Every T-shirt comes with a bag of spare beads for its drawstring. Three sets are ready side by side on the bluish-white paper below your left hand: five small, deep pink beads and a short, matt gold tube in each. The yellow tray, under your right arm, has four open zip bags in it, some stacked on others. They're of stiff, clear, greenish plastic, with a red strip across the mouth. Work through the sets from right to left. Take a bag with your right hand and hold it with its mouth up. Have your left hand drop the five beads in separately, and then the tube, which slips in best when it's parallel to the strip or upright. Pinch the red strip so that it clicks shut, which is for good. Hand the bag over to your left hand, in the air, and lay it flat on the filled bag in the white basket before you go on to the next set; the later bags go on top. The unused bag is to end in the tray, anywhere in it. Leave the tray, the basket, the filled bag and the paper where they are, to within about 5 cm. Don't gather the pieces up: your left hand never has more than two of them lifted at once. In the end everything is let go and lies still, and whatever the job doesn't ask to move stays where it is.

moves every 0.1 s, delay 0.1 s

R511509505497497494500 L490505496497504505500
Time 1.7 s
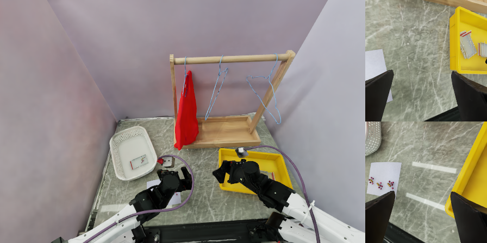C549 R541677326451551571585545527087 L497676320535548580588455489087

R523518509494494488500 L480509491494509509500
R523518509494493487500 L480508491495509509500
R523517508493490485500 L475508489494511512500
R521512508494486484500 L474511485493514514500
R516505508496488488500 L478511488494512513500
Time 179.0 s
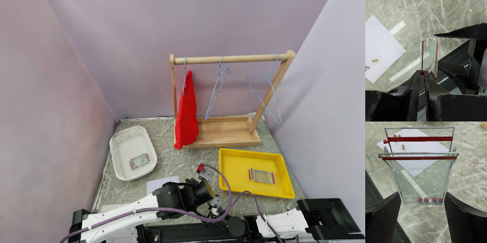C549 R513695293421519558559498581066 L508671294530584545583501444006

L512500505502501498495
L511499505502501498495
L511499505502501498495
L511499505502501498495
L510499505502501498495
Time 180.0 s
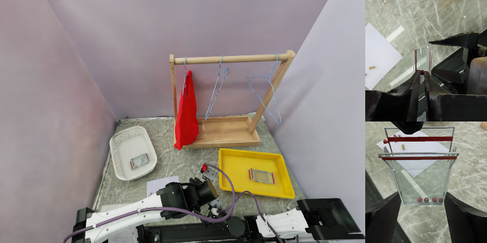C549 R513695293421519558559498581066 L512671295533582547582500442006

L498499500
L498499499
L498499499
L498499500
hold
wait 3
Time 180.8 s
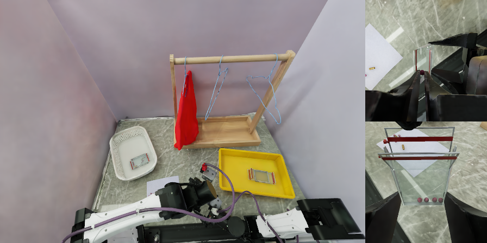C549 R513695293421519558559498581066 L511671295533582547582500442006

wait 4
L499496500500500501514
L499490500500500501514
L485489504498506502513
L472489509498513502500
L471491509497514502500
L465494506497519503500
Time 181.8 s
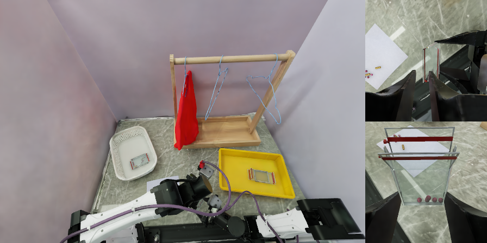C549 R513695293421519558559498581066 L507668298534582546580500440019

L465500502495524505500
L470506501495522506500
L468507501494525506500
L468508500494529505500
L476508498494524504500
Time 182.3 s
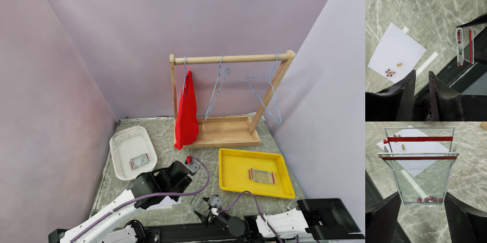C549 R513695293421519558559498581066 L492667303538584538568502427019

L476511497494526504500
L478514495494530504500
L474522497494532504500
L473527498494532504500
L480534495494535504500
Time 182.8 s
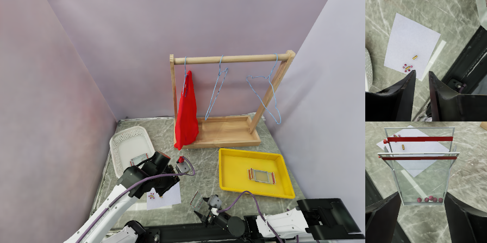C549 R513695293421519558559498581066 L479672306539588525549503413019

L485537495495536503500
L490542495495535503500
L493545496495533502500
L500533497496526500500
L502533500498524499500
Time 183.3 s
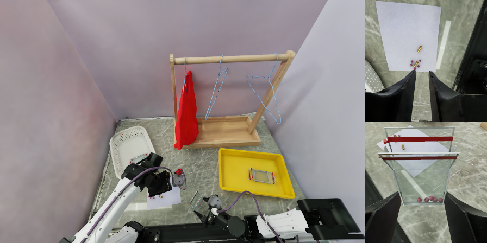C549 R513695293421519558559498581066 L470687305536593506515500401019

L503535502499524498500
L502533501499520498500
L501536501498520499500
L502533503499520498500
L502533502499519498500
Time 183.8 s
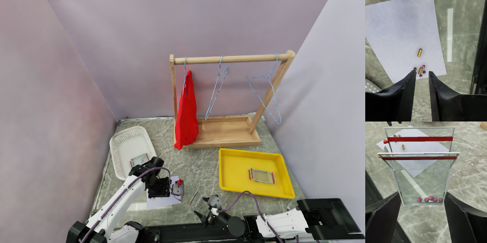C549 R513695293421519558559498581066 L468700305532595496491499400019

L501530501499517499500
L502524501499514498500
L502520501499512498500
L501517501499510499500
L501515499498508499500
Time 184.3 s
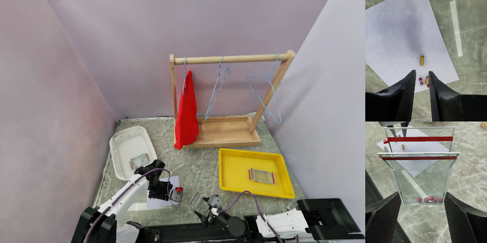C549 R513695293421519558559498581066 L467710306530595492473500404019

L501511498498505499500
L500510496497504500500
L500510495497504500500
L499512495496505500500
L499513494496505500500
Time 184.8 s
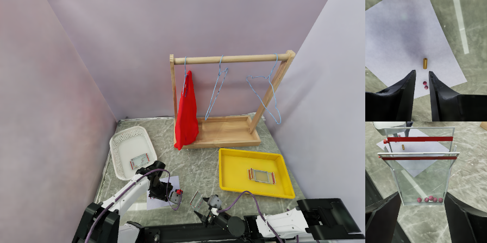C549 R513695293421519558559498581066 L467713308529595492467502406019

L499511494495504500500
L500507494496502500500
L500504494496501499500
L501503494496500499500
L501503493495500499500
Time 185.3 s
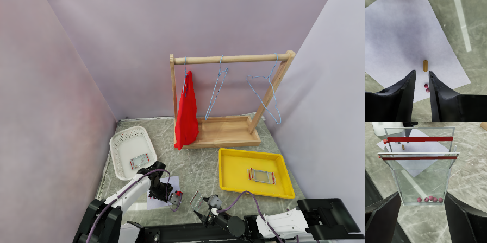C549 R513695293421519558559498581066 L467715308528595491463502407019

L501503493495500499500
L501503493495500499500
L501502495496500499500
L502500495497500499500
L502499496
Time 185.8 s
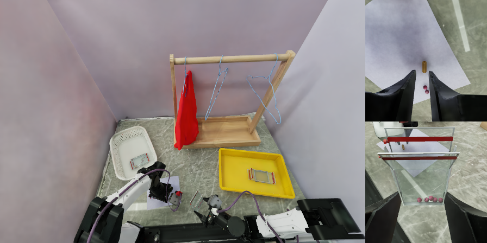C549 R513695293421519558559498581066 L466716308528595489463500407019

L502499496
L501499497
hold
hold
hold
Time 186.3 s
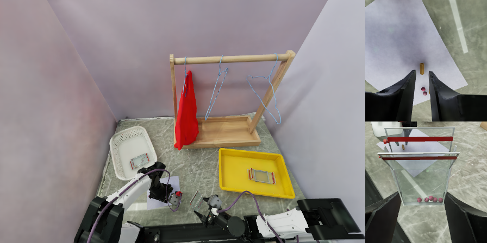C549 R513695293421519558559498581066 L467716306529595487463499407019

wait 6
L501502501
L501505502501501500500
L501505501
L500508502
L500510502
L500511501
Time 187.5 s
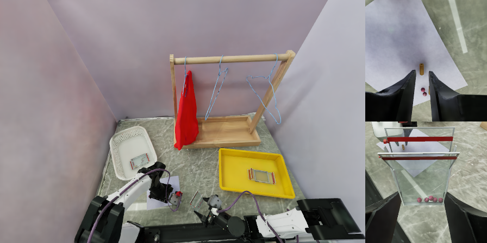C549 R513695293421519558559498581066 L467717306529595487463499407019

L500510500
L500507500
L500505501
L500505500
L500505499
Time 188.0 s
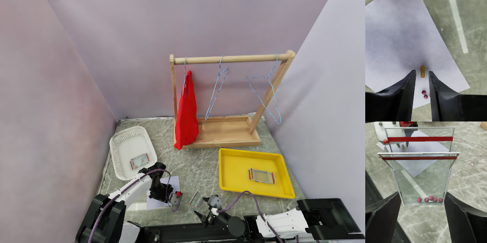C549 R513695293421519558559498581066 L467718307529595487463499407019

L500505499
L499504499
L499502500
hold
hold
